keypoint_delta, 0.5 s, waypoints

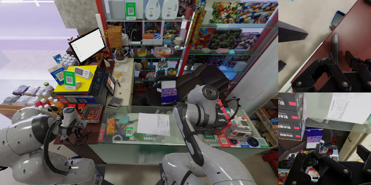R 280 680 488, -2 89 46, -100 1 -6, 89. L -524 1009 401, -15 98 -13, -64 0 77, 38. Camera 1044, -1 75 66, 100 1 0

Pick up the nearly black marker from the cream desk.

L502528498497500502505500497
